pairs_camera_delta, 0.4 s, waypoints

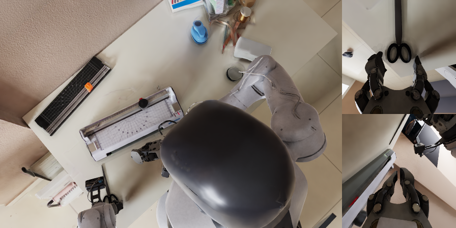R -135 152 1186, -95 27 18, -2 49 -87, 6. L -226 346 1228, -2 11 99, 96 -27 5, 75. Camera 1282, 0 -18 -98

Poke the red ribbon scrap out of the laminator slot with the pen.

R: position x=+0 y=+0 z=+0 grip=-1 | L: position x=-1 y=-1 z=+1 rotation rx=+0.1 ry=-0.2 rz=+0.1 grip=-1
